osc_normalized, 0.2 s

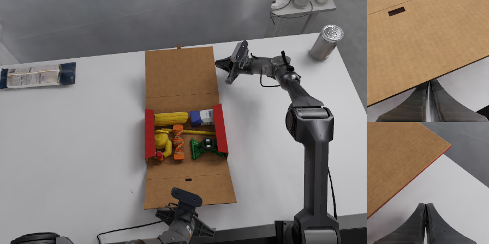R 610 -180 52, 51 76 -40, 83 -55 1, 0. L 105 -7 56, 45 -25 -86, -46 -89 2, 0. Camera -2 3 875, 43 -3 -90, -12 -99 -3

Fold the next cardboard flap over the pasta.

[0.000, 0.000, 0.000, 0.000, 0.000, 0.000, 1.00, 0.069, -0.007, 0.120, 0.005, 0.000, -0.005, 0.99]
